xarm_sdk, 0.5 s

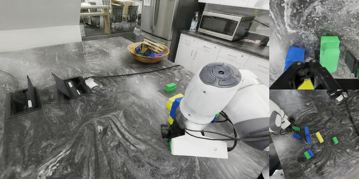R 418 200 39, 13 -22 -97, 86 50 0, 50. Camera 379 578 497, 43 -70 -57, -83 -55 5
arm.set_servo_cartesian([418.4, 199.9, 39.3, 179.9, 15.1, 120.1])
arm.set_gripper_position(476)

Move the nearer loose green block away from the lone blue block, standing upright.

arm.set_servo_cartesian([415.8, 198.8, 15.9, 180.1, 14.5, 120.0])
arm.set_gripper_position(65)
